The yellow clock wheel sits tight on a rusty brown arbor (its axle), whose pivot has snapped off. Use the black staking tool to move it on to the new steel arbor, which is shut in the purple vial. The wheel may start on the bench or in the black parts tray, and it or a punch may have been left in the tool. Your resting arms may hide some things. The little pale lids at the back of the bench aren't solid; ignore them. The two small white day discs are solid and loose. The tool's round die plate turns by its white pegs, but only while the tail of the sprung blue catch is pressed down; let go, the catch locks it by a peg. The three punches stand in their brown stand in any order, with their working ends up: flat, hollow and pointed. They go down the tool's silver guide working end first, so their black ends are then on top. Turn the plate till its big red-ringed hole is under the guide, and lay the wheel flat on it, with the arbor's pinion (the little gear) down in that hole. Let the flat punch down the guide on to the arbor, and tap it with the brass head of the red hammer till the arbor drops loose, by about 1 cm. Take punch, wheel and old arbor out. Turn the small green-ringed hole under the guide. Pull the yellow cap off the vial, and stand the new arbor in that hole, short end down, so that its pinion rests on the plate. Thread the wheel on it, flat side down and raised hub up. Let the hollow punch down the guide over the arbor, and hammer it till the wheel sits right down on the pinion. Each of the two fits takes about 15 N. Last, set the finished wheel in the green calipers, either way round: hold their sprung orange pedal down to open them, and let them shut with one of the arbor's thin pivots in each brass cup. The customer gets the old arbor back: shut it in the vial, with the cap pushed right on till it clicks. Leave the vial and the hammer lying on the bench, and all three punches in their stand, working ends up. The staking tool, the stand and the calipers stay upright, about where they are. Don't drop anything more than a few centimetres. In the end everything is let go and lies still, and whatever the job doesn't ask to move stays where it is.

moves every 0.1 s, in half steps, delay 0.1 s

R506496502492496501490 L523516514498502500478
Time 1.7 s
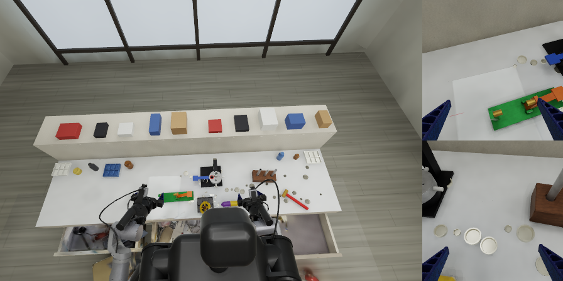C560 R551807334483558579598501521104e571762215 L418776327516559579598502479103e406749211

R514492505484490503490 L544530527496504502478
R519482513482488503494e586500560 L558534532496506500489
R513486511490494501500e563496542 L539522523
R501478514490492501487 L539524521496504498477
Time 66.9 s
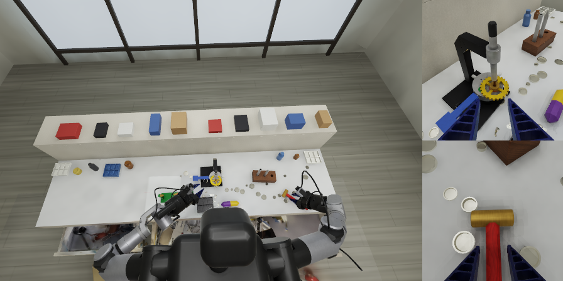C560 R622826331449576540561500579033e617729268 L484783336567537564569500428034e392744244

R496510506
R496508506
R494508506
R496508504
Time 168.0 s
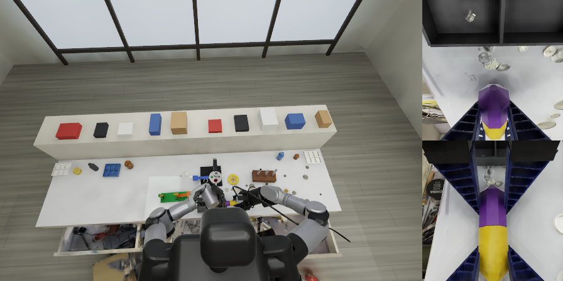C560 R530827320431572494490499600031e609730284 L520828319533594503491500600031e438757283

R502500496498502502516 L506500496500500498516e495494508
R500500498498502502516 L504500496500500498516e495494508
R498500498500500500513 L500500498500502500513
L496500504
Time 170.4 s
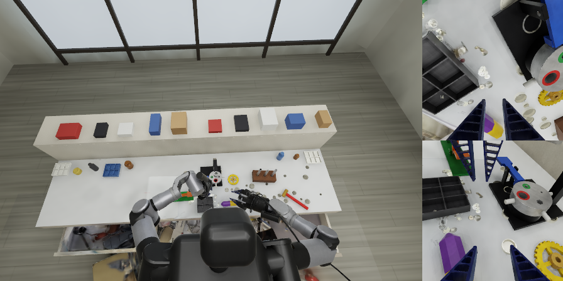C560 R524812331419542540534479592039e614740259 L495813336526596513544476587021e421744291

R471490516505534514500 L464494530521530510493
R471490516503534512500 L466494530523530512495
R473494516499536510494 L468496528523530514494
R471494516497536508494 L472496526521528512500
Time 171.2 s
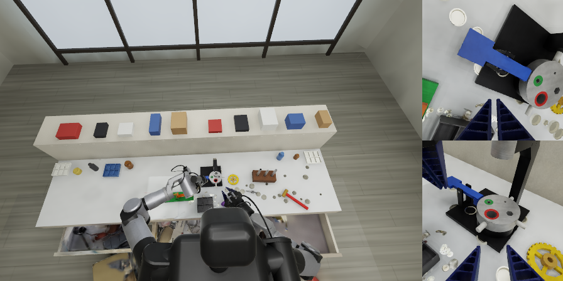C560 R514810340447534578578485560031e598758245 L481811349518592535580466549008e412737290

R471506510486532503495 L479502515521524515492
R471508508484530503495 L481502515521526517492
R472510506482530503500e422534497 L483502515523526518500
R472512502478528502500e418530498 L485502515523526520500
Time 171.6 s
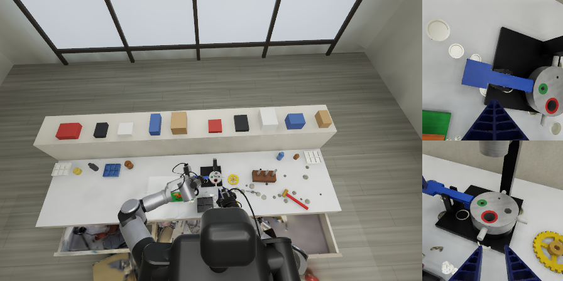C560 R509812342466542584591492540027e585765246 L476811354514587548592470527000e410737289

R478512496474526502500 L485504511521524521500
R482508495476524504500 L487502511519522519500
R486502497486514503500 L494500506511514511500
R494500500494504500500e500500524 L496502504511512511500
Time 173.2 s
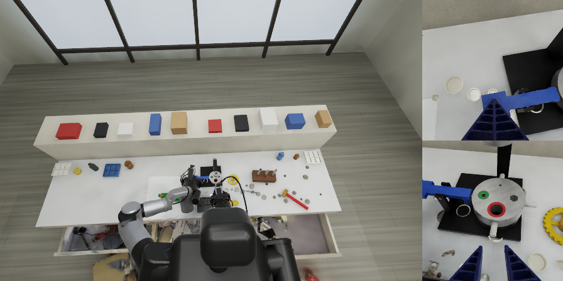C560 R505814341481557580597500523027e572769252 L470811360508571570599500489000e408739286

hold
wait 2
R497510514 L500518500
R494518526 L500532500
R494514522 L500528496
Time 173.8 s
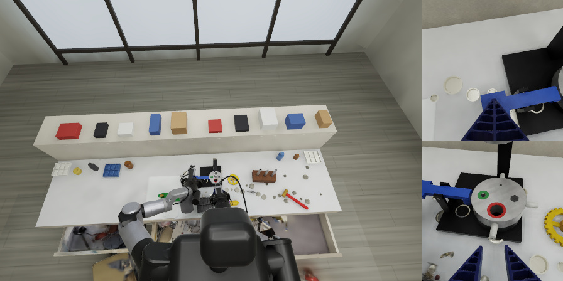C560 R504816343481558580597500523027e572769253 L470813360508570571599500489000e409740286

R495512518 L500518498
R495512518e502496524 L502514500
R497510518e504496526 L500514500
R497510514 L500516498
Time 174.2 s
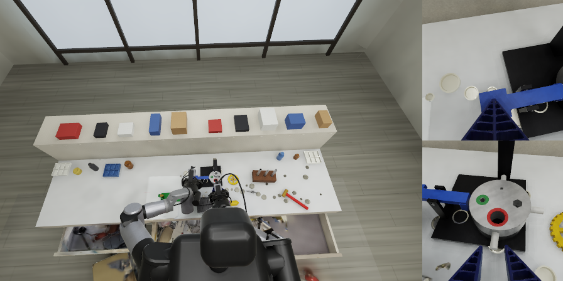C560 R503818347481557580597500523027e571769257 L470816360508570571599500489000e410742285

R497508508 L498514496
R496502504500500502486 L498514494
R498500502502500502486 L498518494
R498500502502500500493e509496515 L498520494
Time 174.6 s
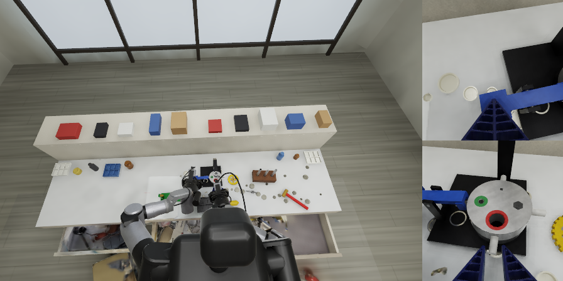C560 R503819348481557580597500523018e571769259 L470818360509570571599499489000e410742285

Re509494517 L498518494
L498518494
L498516494
L498512494
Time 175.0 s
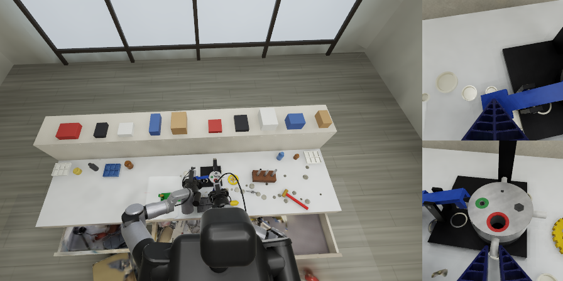C560 R503819348481557580597500523014e572768261 L470819361508570571599499489000e411743284

L498510494
L499510492
L499510492
L499510492
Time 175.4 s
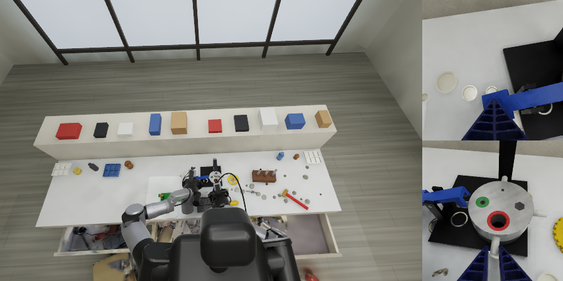C560 R503819348481557580597500523014e573768261 L470820361508570571599500489000e411743284

L499510492
L499510492
L499510492
L499510492
L499510492
L499510492
L499510492
R512500501496484500500 L499510492
R524500504492468497500 L499510492
R531492514494466498500 L499510492
R525490516494466498500 L499510492
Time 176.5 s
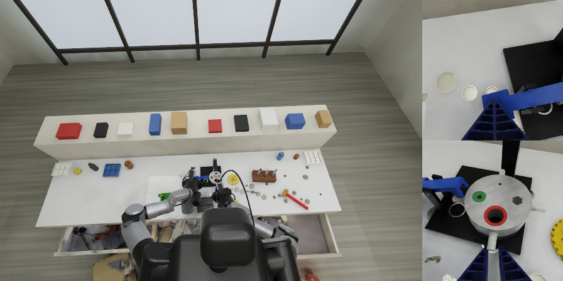C560 R506821348470561573593500538014e582763266 L470820361508570571599500489000e411743284

R525490520496464496500 L499510492
R523492522496464496500 L499510492
R522496526496464496500 L499510492
R522496528496464494500 L499510492
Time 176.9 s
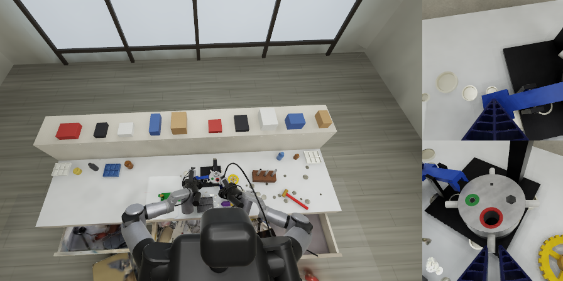C560 R511820350453565560579501561014e595750278 L470820361508570571599500489000e411743284

R520496529497466492500 L499510492
R516496531497466492500 L499510492
R510496523498480496500 L499510492
R510496525500484494500 L499510492
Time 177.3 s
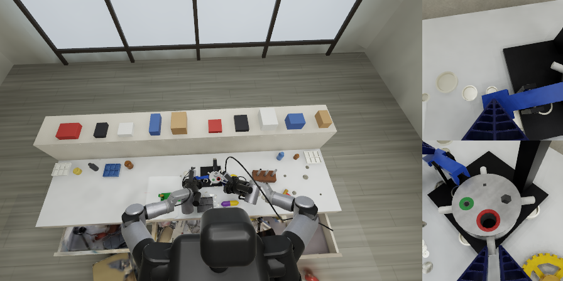C560 R514820355444569545562501578014e599734292 L470820361508570571599500489000e411743284

R503502514498476496500e476442550 L499510492
R508496525500478496500 L499510492
R509500517500490496500 L499510492
R505500514500490494500 L499510492
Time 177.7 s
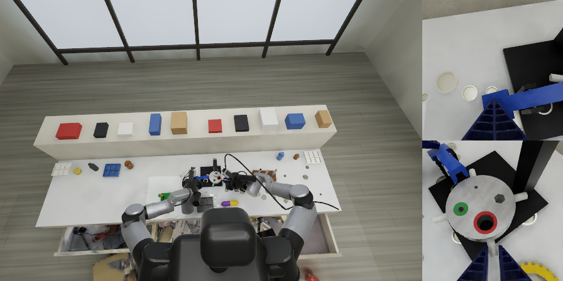C560 R515819358440571536551501586014e595723302 L470820361508570571599500489000e411743284

R497502508498486498500 L499510492
R499498516500486498500 L499510492
R499498514498488500500 L499510492
R499498514498488500500 L499510492
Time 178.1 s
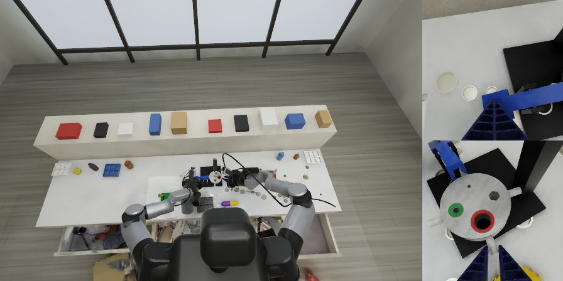C560 R516820360439574529542499591014e593723303 L470820361508570571599500489000e411743284

R497498510498494500500 L499510492
R498498506 L499510492
L499510492
L499510492
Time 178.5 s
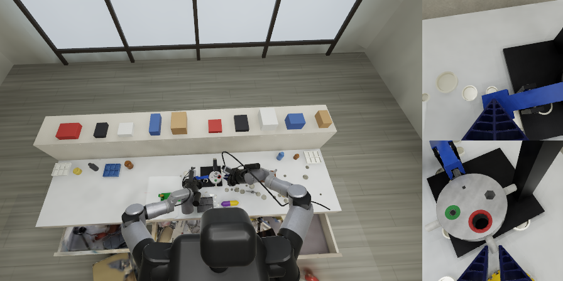C560 R516820362438574526539500592014e592726302 L470820361508570571599500489000e411743284

L499510492
L499510492
L499510492
L499510492
L499510492
L499510492
L499510492
L499510492
L499510492
L499510492
L499510492
L499510492
L499496492
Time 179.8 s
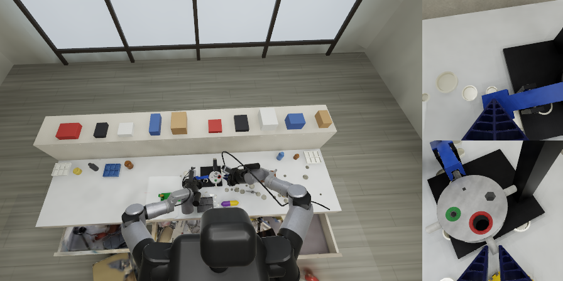C560 R515819362438574526539500592014e592726302 L470820361508570571599500489000e411743284

L499484492
L502480496
L504490496
R500500500502500500512 L504492496
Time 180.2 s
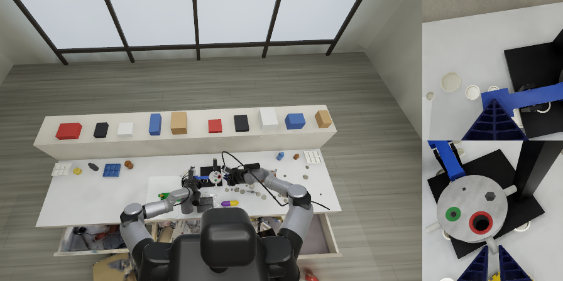C560 R515819362438574526539500592014e592726302 L470817360508570571599500489000e410742285

R500500500502500500512 L502490498
R502504498500500498506 L500488500
R504502500 L500484504
L500484504
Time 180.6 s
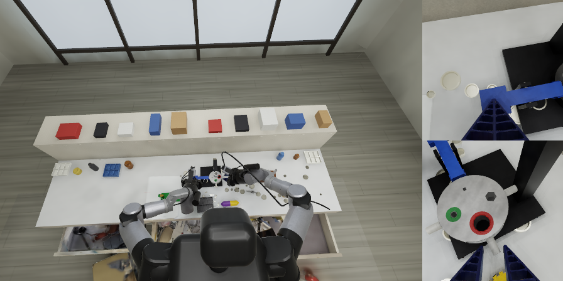C560 R515820362438574526539500592025e592726302 L470815359508571570599500489000e409741285

L500486504
L500486504
L502488504
L502492504
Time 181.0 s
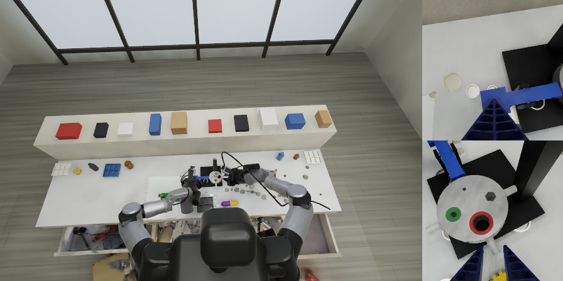C560 R515819362438574526539499592025e592725302 L470813359508571570599500489000e409740285

L500496504
L500496504
L500496504
L500496504
hold
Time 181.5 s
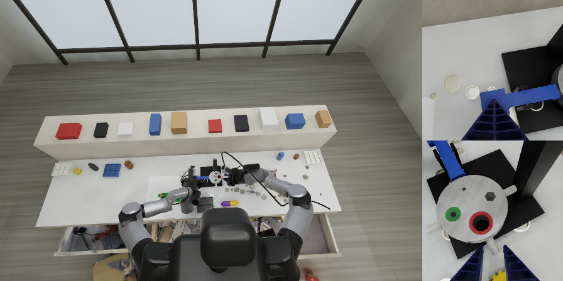C560 R515819362438574526539499592025e592725302 L470813359508571570599499489000e408740286

hold
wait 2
R529480486502496498500 L505476492502510498514
R560458472504492494500 L511450485502522494507
R569474465509488487500 L515452481505526492507
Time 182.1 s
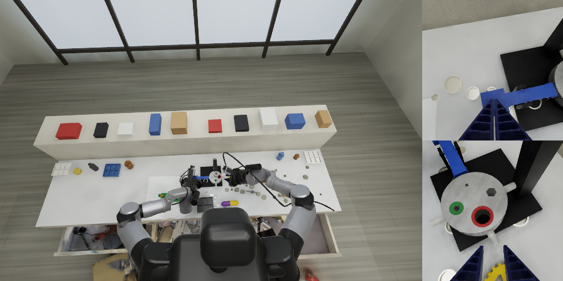C560 R520816360439574526537498593025e595723301 L470809359512570570599499484006e406737285

R555498460513486485500 L515466479509528491500
R545508463511486487500 L514482475507524492500
R549510465509488483500 L508486468506522494507
R556508468510488479500 L514478465509528491507
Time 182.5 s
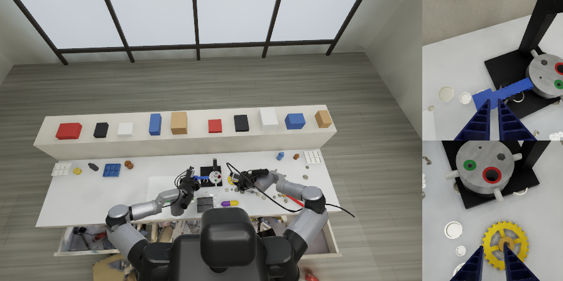C560 R532815353445579528528486595025e604715297 L473802355529565570594495466012e397731280

R544506471507490482500e521488479 L508486470507522492500
R538506475502496476500e515496485 L510480467511522493508e473494460
R540508473498498470500 L517470457517528491507
R530504478496500468500 L517464451519530489509
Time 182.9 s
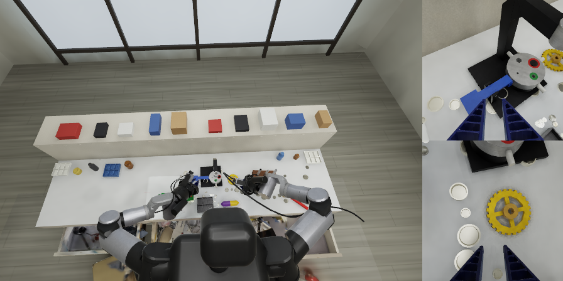C560 R543817348458586528519478596025e607711295 L476796349546556569585494448022e391728273

R521500485492502467500 L524462448519528489506
R500496494495500482500 L514480467511516493500
R500498498497500488500 L516484473506510494500
R506502494493502483500 L518476475512512495500
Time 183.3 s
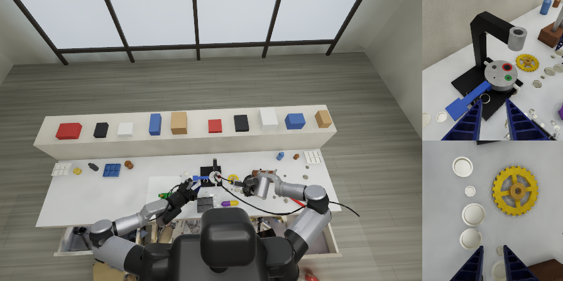C560 R547817345476594526516478596025e604710298 L480790341560545566575496434029e387727264

R502500494493502485500 L520476471510512495500
R502500496495502488500 L516482477506508496500
R504500496497502490500 L513484481506508496500
L509492487504504498500
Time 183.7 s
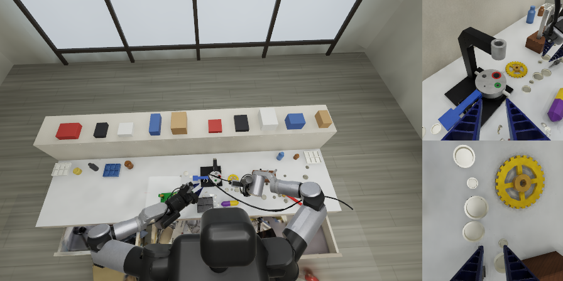C560 R548817344486596522516480597025e600710301 L483785337566539564570500429030e386728260

R504500494491502483500 L503500492
R507500490486504471500 L502500496
R502496496486502469500 L502500496
R509496493484504469500 L504500496
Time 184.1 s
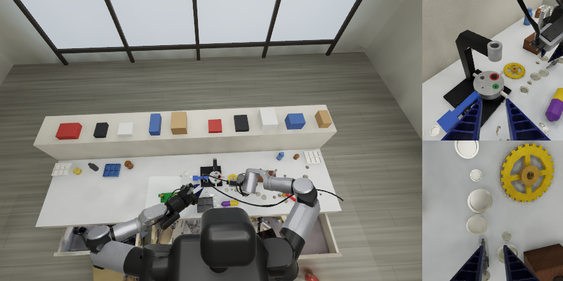C560 R549817343501599515515485598025e593711306 L483784336567538564569500428030e385728259

R504496498491502483500 L504500496
R502496498489502483500
R509498491482504473500
R498498498489502481500e457520513
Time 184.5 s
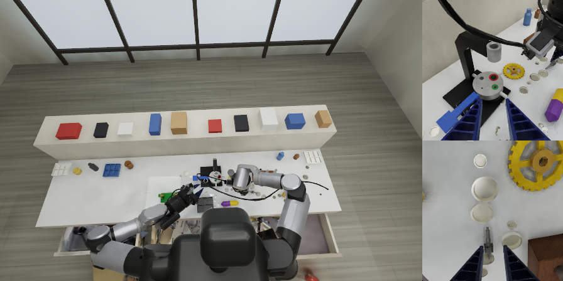C560 R551816341518598505515492599025e582712311 L484784336567538564569500428030e385729259

R504496498491502481500e459520509
R507498488484504475500
R500498494487502483500
R502498502496502496500
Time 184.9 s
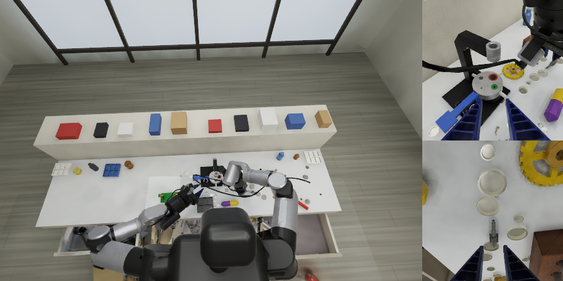C560 R551816340532595496515499599025e571716314 L484784336567538564569500428030e385729259

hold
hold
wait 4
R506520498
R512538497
